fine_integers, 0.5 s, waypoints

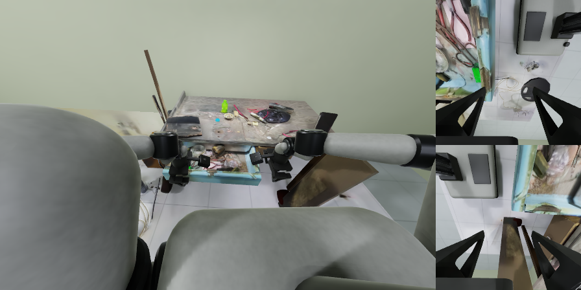R 351 -186 59, 2 -1 -100, 100 0 2, 89. L 340 186 53, -1 1 -100, -100 -2 1, 89. Base. Camera 66 60 510, 70 -3 -71, -2 -100 2
35141,-18640,5913,22045,22118,92,8946,34000,18625,5251,-22456,21944,236,8897,0,0,0

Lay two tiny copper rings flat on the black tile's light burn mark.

35159,-18649,5899,22046,22114,90,8946,33999,18625,5250,-22457,21944,237,8897,2496,3,0
